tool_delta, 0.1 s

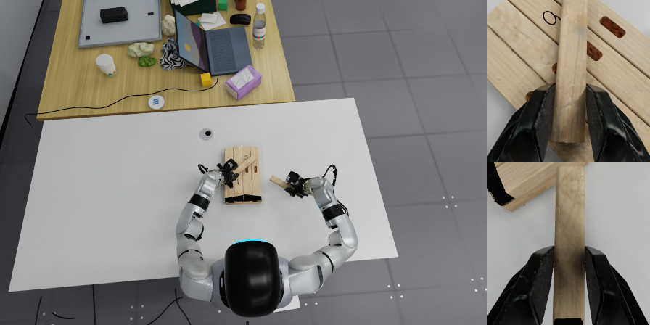R 161 1060 348, -51 81 30, 52 2 85, 24. L -40 1077 412, 49 74 46, 69 -2 -72, 24. Camera 1132, -1 92 39, 100 1 0

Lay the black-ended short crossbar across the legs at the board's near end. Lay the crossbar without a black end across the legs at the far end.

R505499499501500498489 L499503506500500502491
